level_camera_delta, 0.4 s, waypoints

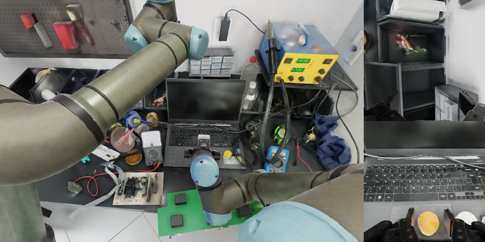R 60 705 399, 6 76 64, 100 0 -9, 48. L -51 443 706, 5 91 42, 10 -42 90, 87. Camera 760, -3 78 63, 100 3 0

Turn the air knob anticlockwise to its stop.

R533384494500500500499 L500500500500500500499
